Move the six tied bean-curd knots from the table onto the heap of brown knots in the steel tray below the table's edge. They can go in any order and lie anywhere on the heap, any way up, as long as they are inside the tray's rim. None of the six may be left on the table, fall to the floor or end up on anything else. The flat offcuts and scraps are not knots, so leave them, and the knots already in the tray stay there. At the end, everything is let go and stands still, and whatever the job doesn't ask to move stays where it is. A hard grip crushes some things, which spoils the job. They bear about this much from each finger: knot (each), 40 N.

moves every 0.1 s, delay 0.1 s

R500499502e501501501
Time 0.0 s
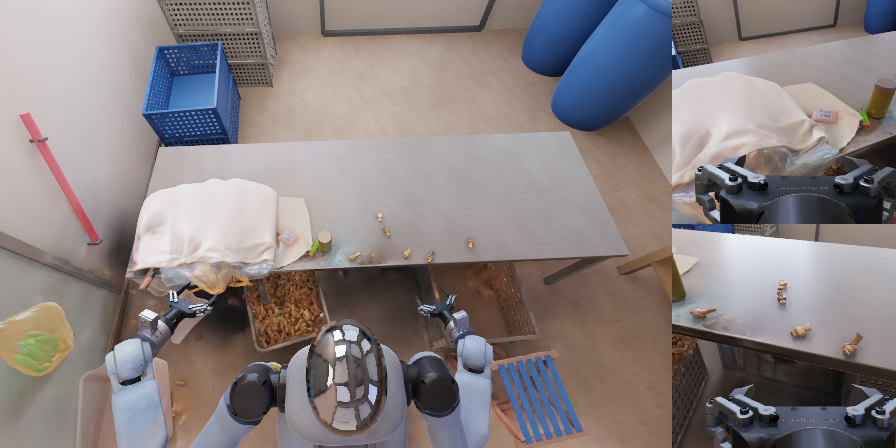C564 R587797328471559576593498536103e581759182 L390758324524558578594504467103e398733180

R500497508502501501500e504502503
R500494516504503501500e507504506
R500493522505504502500e511506509
R500490528506505503500e515508512
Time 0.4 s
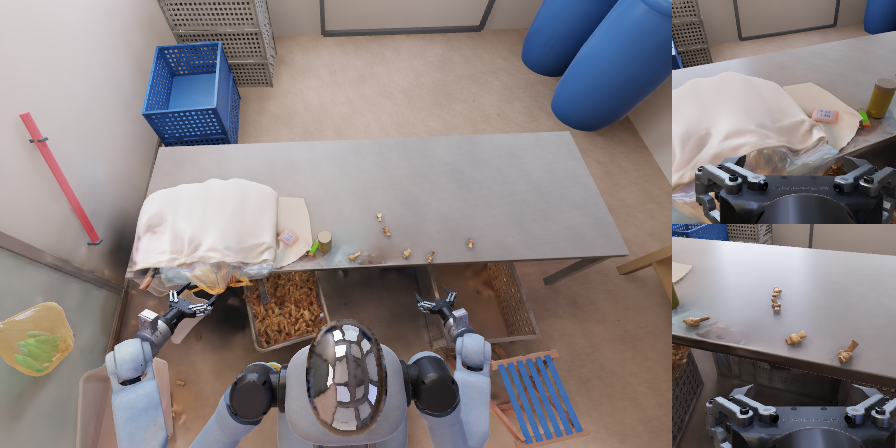C564 R588795332473556578594498533103e583760184 L390758324524558578594504467103e398733180

R502490531506506503500e518509515
R501490533506507504500e520509517
R502492533505508504500e521509519
R502494531504509504500e522509521
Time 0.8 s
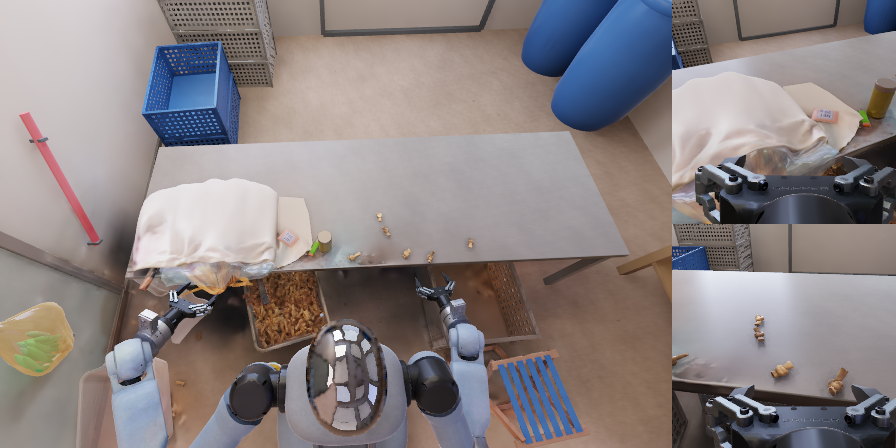C564 R589791345479548585597501523103e590763190 L390758324524558578594504467103e398733180

R503498529502510504500e523508523
R503502526501510504500e523507524
R504506522499510503500e523506525
R505510518497509503500e523504525
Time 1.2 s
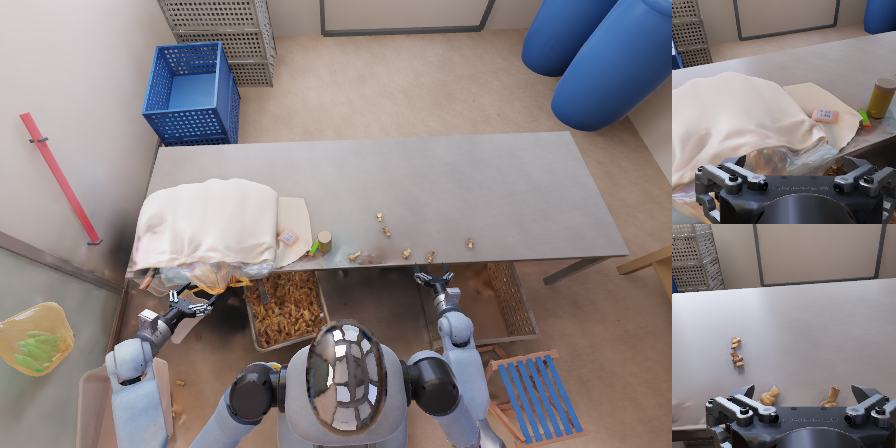C564 R592791357493545589600507505103e601766201 L390758324524558578594504467103e398733180

R505513514496509502500e522502525
R507516509494509500500e521501524
R506517505493508500500e519500523
R507516502493508499500e517499521
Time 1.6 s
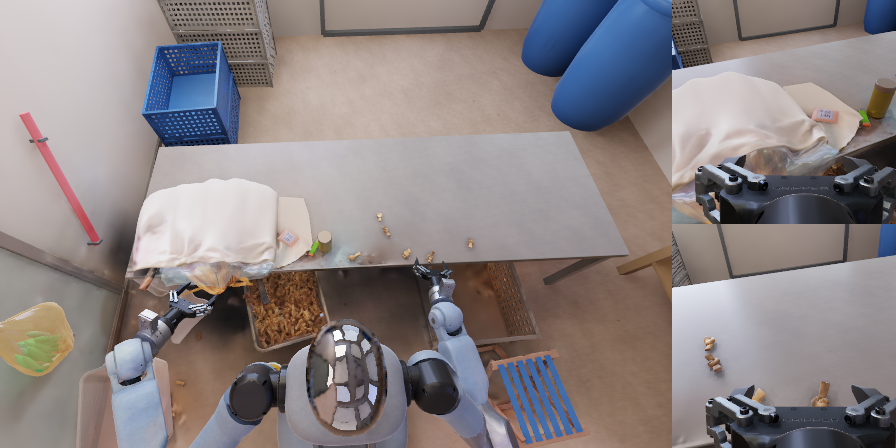C564 R595797361504552585599508490103e609767210 L390758324524558578594504467103e398733180

R508516499493507498500e515498519
R507514497494505498500e513497516
R507512497495505497500e510497513
R505509497496504498500e508498510
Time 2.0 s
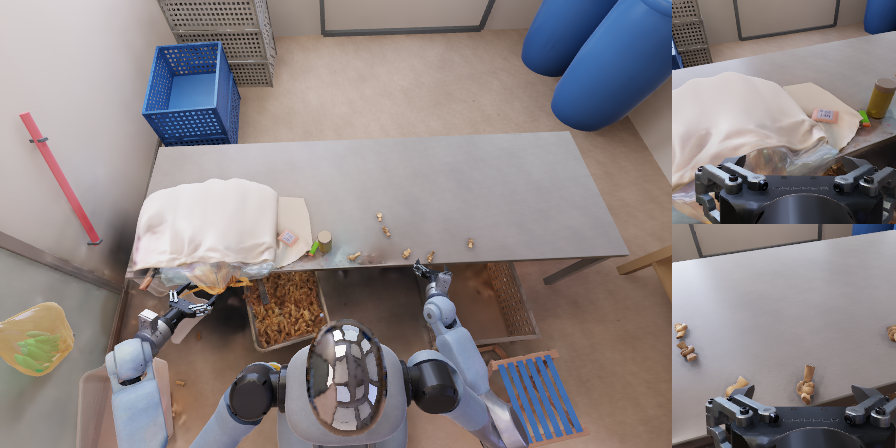C564 R598803360513559580598504481103e614766216 L390758324524558578594504467103e398733180

R501504499e504499506
Re502499502
hold
hold
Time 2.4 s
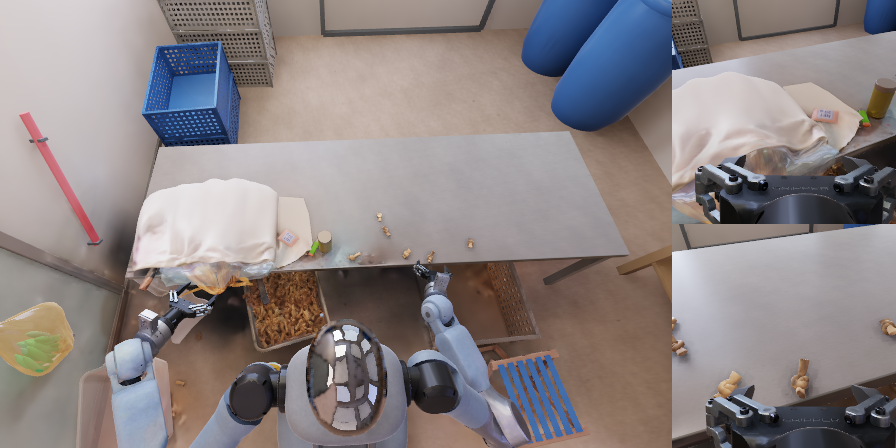C564 R599804359515561578598503479103e616765219 L390758324524558578594504467103e398733180

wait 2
R501502502500500500460
R501504503500500500460
R501505503500500499460e518486511
R501505503500500499472e522481513
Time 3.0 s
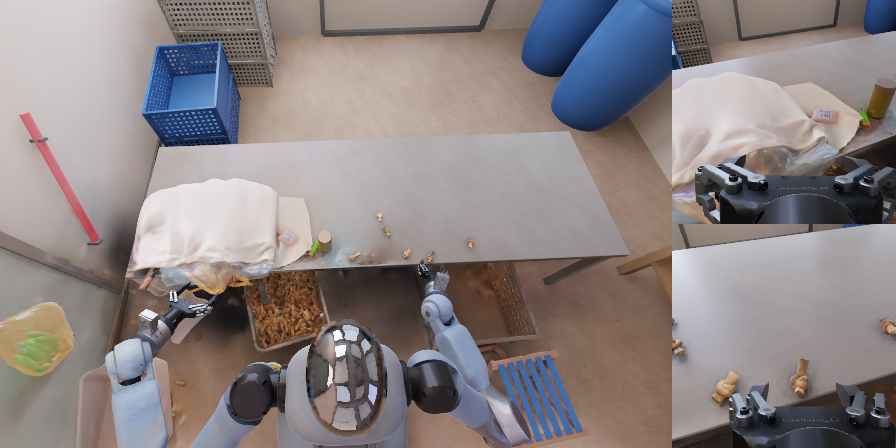C564 R599806360515560578598503478062e617764220 L390758324524558578594504467103e398733180

R501506503499499499484
R500506503499500500493
R501505504e510492509
R501505503e512489509
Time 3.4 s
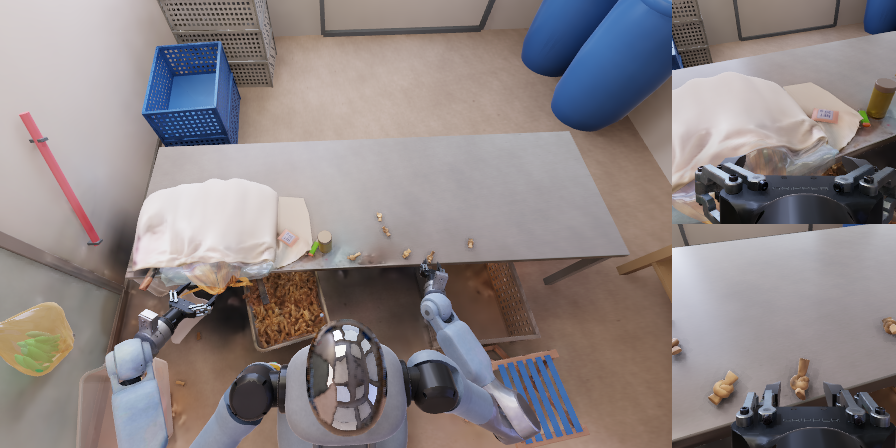C564 R599808362515561578598503479047e622761224 L390758324524558578594504467103e398733180

R502505503
R500506503
R501505504
R500505504e505495506
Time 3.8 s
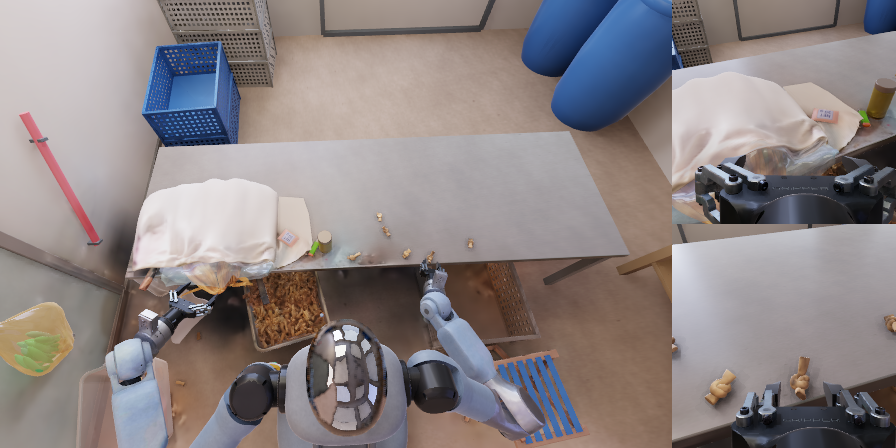C564 R600810363516561578598502479047e625759227 L390758324524558578594504467103e398733180

R501505503e506494506
R501505503
R501505503
R500504504
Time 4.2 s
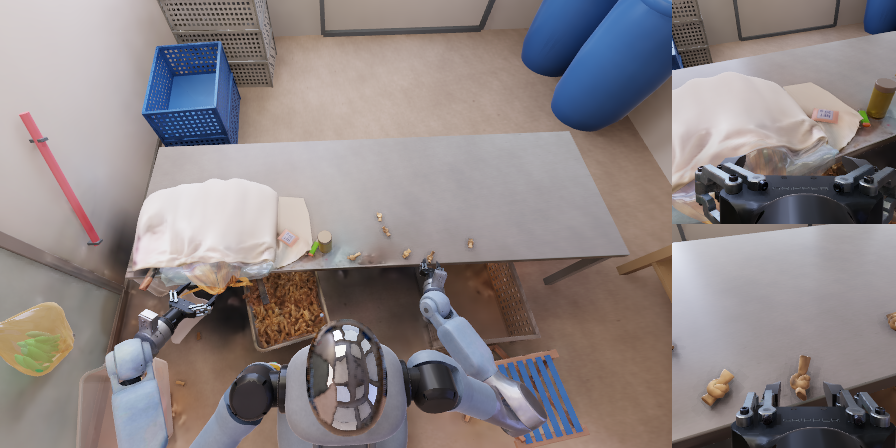C564 R600812364516561578598502479047e626758228 L390758324524558578594504467103e398733180

R500505504
R500505504
R501505503
R500504502e503498503
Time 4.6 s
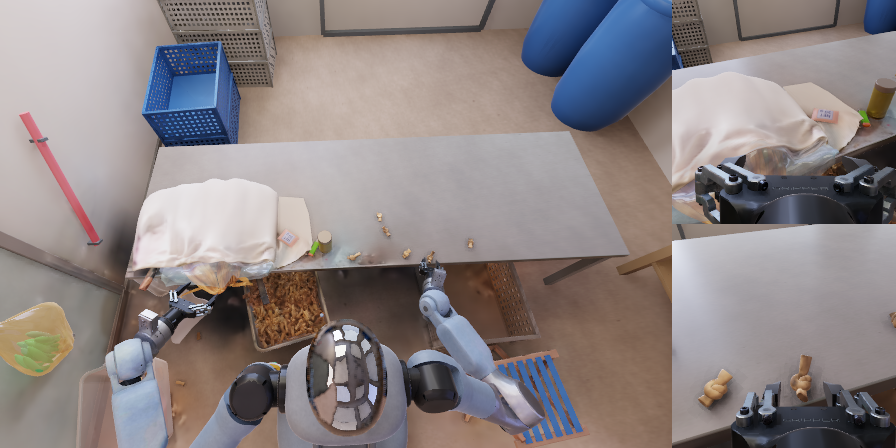C564 R600814366516561578598502479047e625759230 L390758324524558578594504467103e398733180

R500504503e503498504
R501504503
R502505503
R501505504
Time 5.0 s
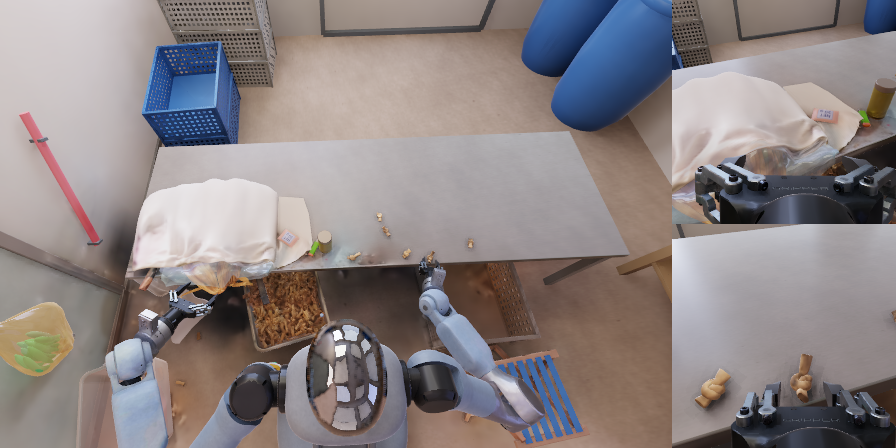C564 R601815366516561578598502479047e626759231 L390758324524558578594504467103e398733180

R501505504
R500505503
R501505503
R500500500
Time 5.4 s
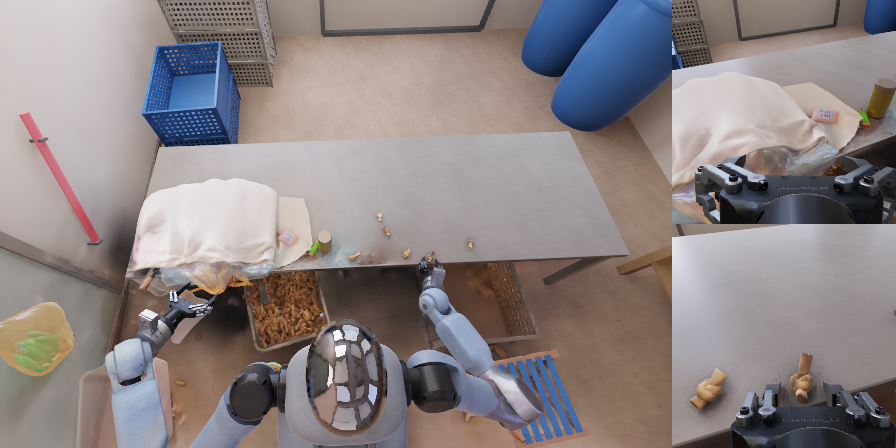C564 R601817368516561578598502479047e625760232 L390758324524558578594504467103e398733180

R500500500
hold
hold
hold
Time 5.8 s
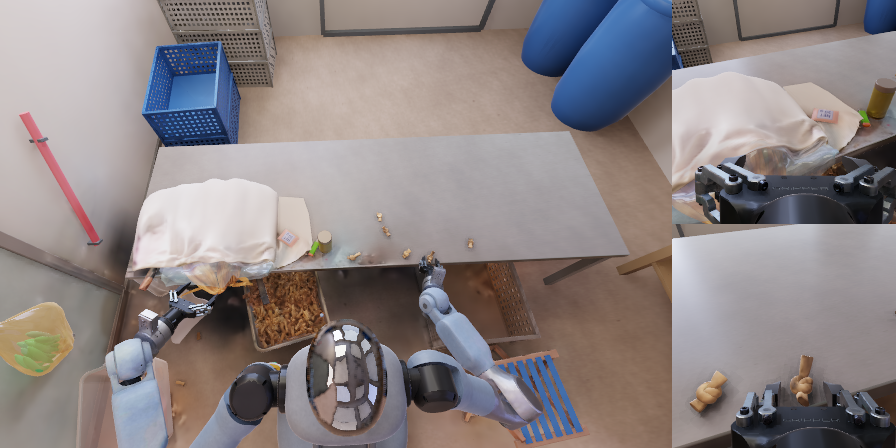C564 R601817368516561578598502479047e625760232 L390758324524558578594504467103e398733180

hold
R500500500500500500460
R500499500500500500460
R500483494500500500465
R500467489500500500481
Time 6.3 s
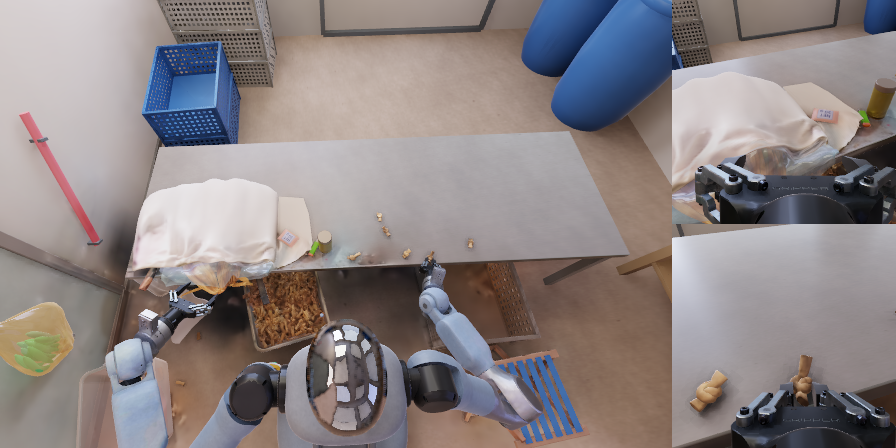C564 R602815367516562577598502478020e626758230 L390758324524558578594504467103e398733180

R499459477501499500481
R498463464501499500481
R497479475
R497492492
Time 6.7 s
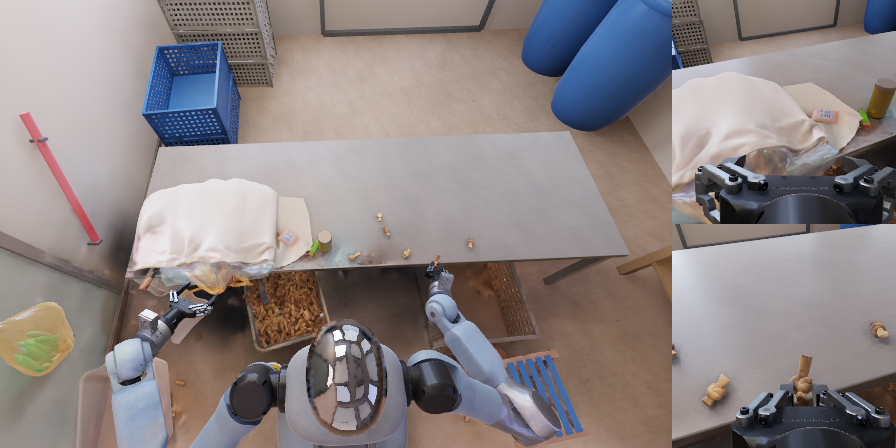C564 R602802357515561578598502479020e629750224 L390758324524558578594504467103e398733180

R500498500
hold
hold
R491505498500498500490e499501499
R470521492499492502490e496505497
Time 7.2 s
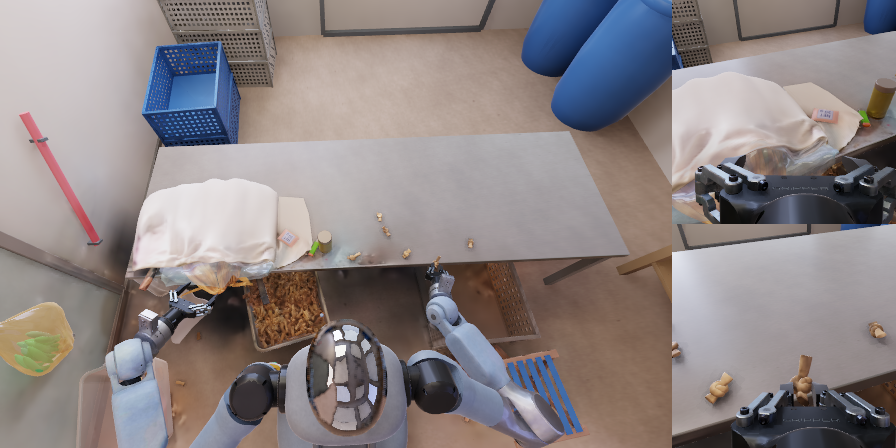C564 R601802357515561578598502479020e629749222 L390758324524558578594504467103e398733180

R440540482496485505490e493509494
R417554469494480507490e490511492
R398556457494475509490e488513491
R391550446494474511490e488513490
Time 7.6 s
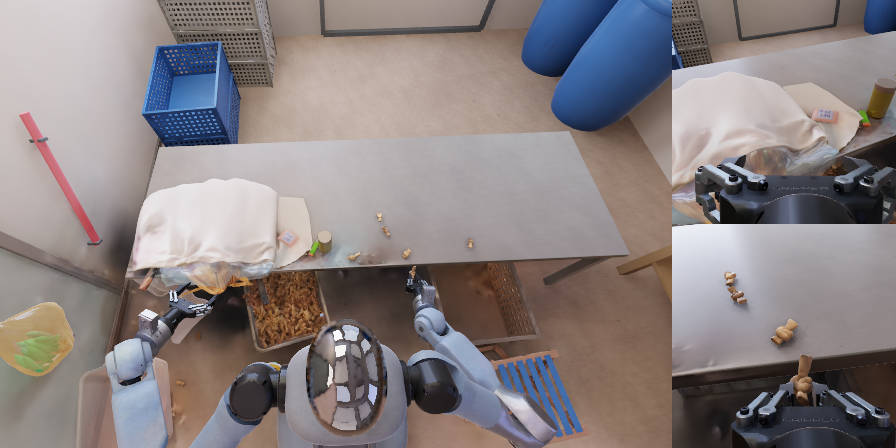C564 R574818348492564576600508504020e626752220 L390758324524558578594504467103e398733180

R395539441494476511490e488511491
R414526445495480509490e490509493
R446513464497487506490e494506496
R479505486499495503490e498502499
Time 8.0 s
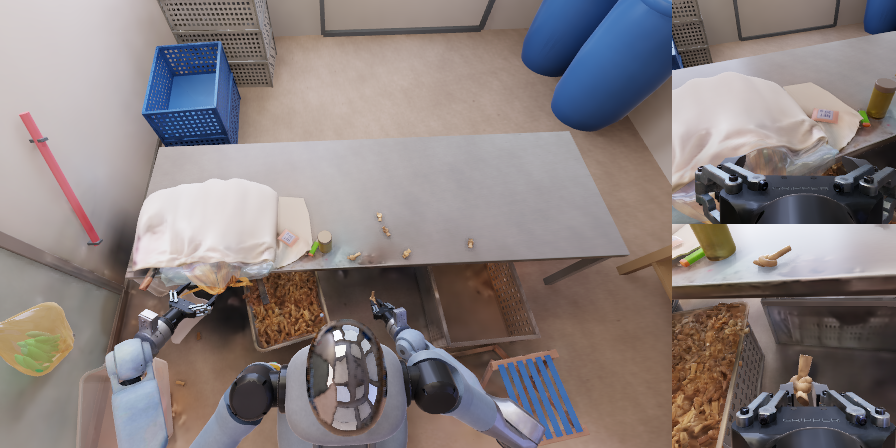C564 R537831327460566564591522534020e622756216 L390758324524558578594504467103e398733180

R496502497
hold
hold
hold
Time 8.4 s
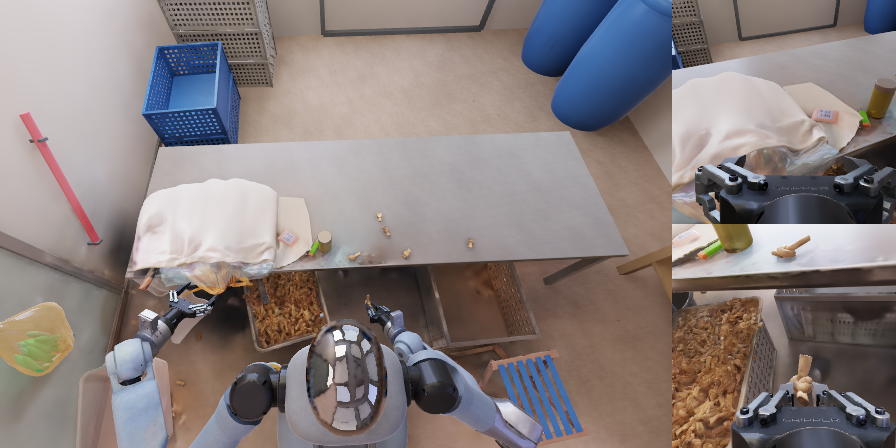C564 R534832325458566562590524536020e621757216 L390758324524558578594504467103e398733180

R497504500e498504501
R487513502500497500490e492513504
R473525505501493501490e485526510
R457537506501489502490e478536517
R440545504501484502490e471543526
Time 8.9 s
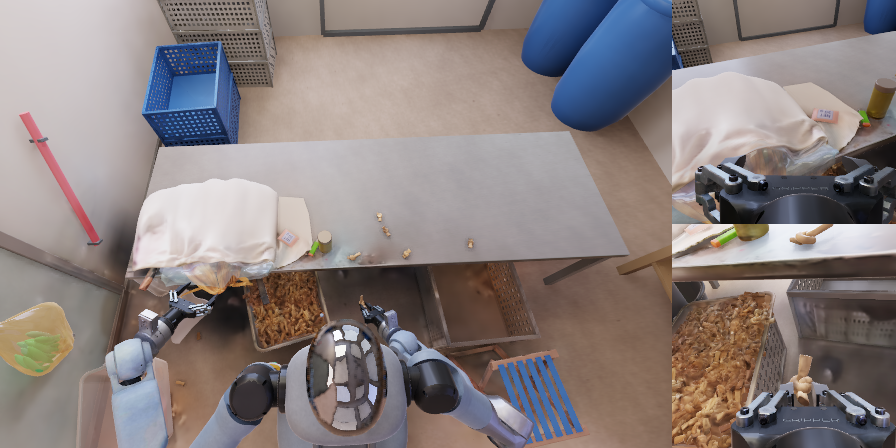C564 R525839326452564560587525543020e617764220 L390758324524558578594504467103e398733180

R424548502502479501490e465547536
R412548498502475500490e460547547
R405546493502472498490e457543556
R406543489504469496490e454536563
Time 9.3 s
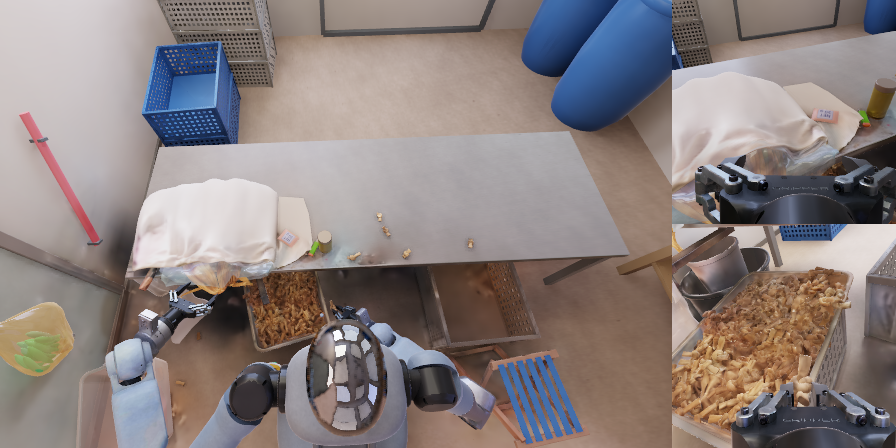C564 R490857325434562542567524570020e602782235 L390758324524558578594504467103e398733180

R414540486506467493490e454527566
R432539486506468490490e457517566
R449535490506471489490e460508561
R467530497507476489490e466502552
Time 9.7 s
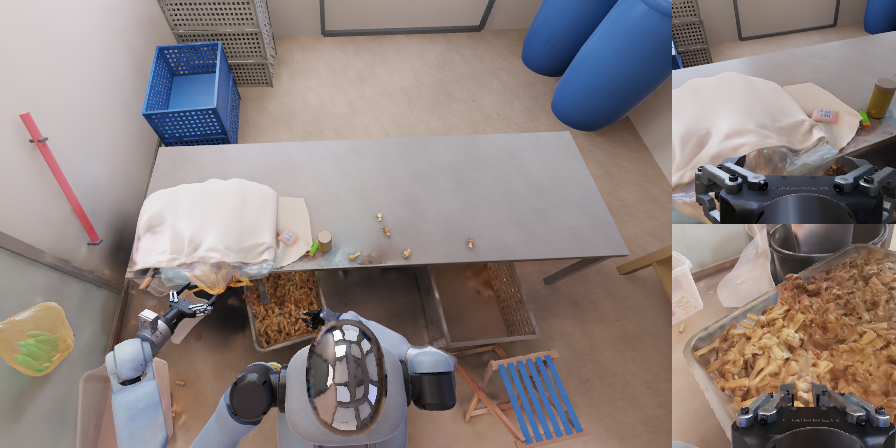C564 R456872318426566514529513595020e584792259 L390758324524558578594504467103e398733180

R481524501506482491490e475499539
R493516502503490493490e485498523
R499507502501496497490e494499509
hold
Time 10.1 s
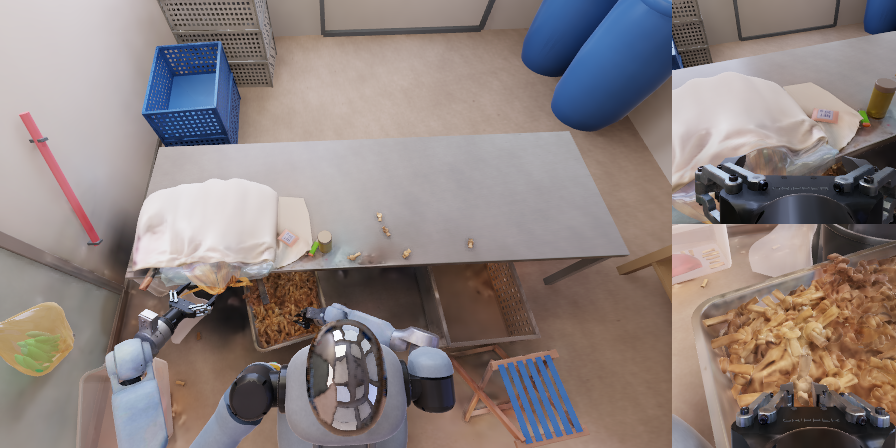C564 R448880317432573503508504600020e574792273 L390758324524558578594504467103e398733180

hold
hold
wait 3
R500498501500500500529
R500496501500500500529
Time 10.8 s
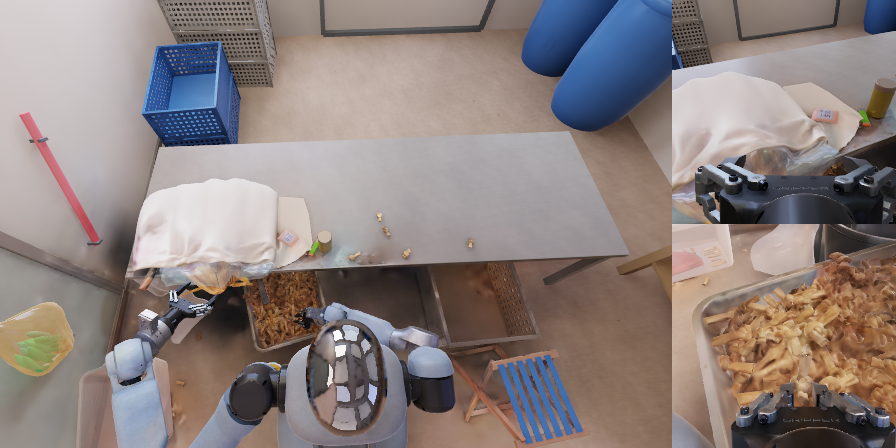C564 R448880317432574502507504600023e575792274 L390758324524558578594504467103e398733180

R504484500500500500524
R509473500500500500508
R516462505501498500500
R521456508501495500500
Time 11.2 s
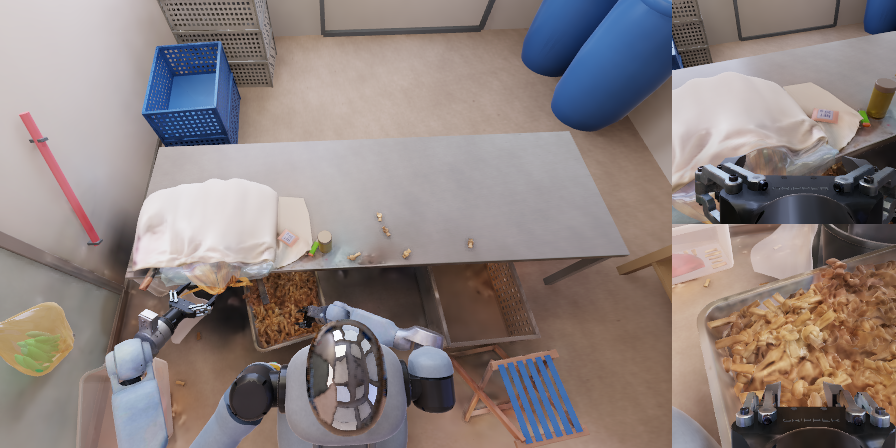C564 R452871317433574501506504600047e581790275 L390758324524558578594504467103e398733180

R527455516501495500500e535479522
R529456518501495500500e534476524
R531458518501494499500
R530458517501494499500
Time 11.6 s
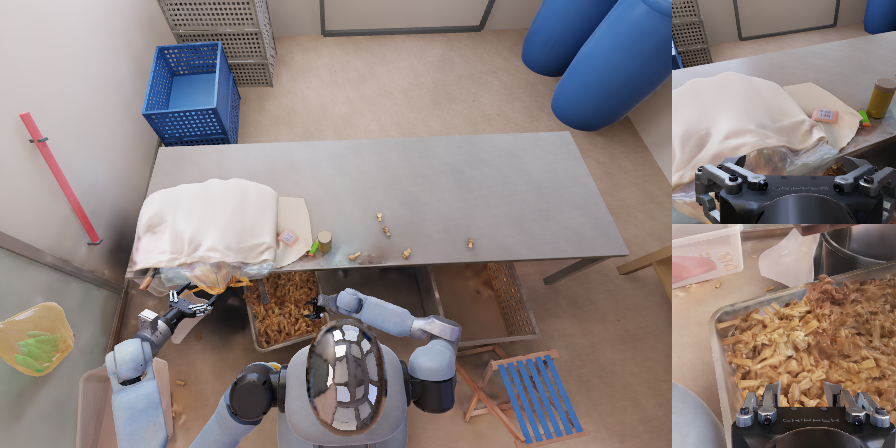C564 R464854324434575496498504600047e594781283 L390758324524558578594504467103e398733180

R531458519501494499500
R531458518501494499500
R532458519501495499500
R531459519501495499500
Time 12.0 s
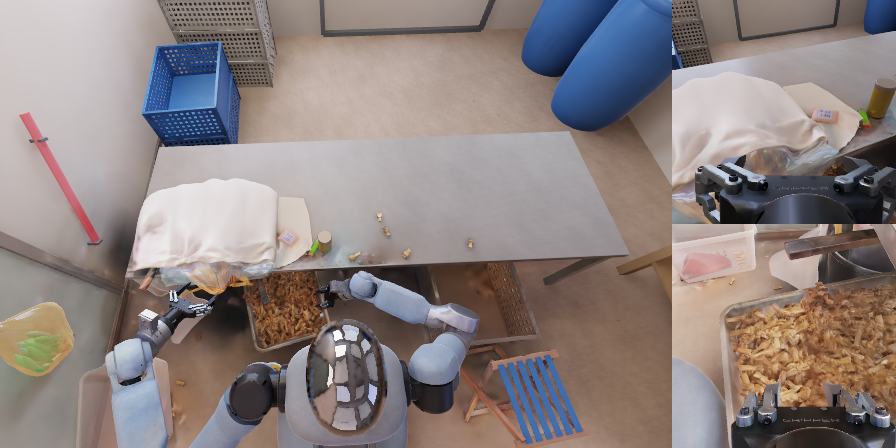C564 R476840330435576491491504600047e604772289 L390758324524558578594504467103e398733180

R532460519501494499500e524465516
R531459519501494500500e523464515
R533460519501495499500
R532460518501495499500
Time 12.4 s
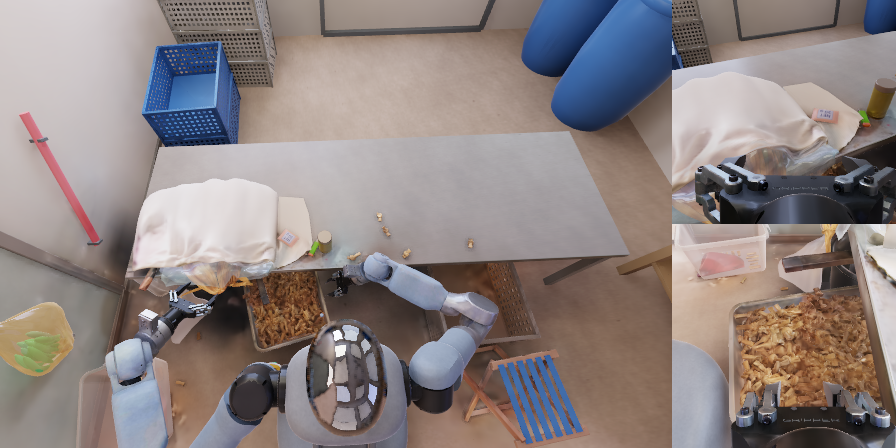C564 R489823338437576486483504598047e613759295 L390758324524558578594504467103e398733180

R531460520502495499500
R531461519501495499500
R519477512501497499500
R507494507
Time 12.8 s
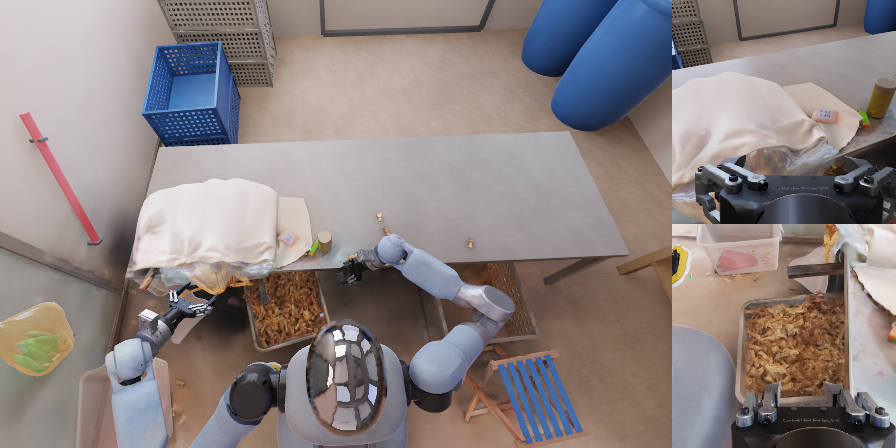C564 R502807346439578483476502597047e619748297 L390758324524558578594504467103e398733180

R500502498
R500501498
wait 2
R502501504499498499500e498498505
R508502519500495498500e492491517
R519500541502491495500e486482529
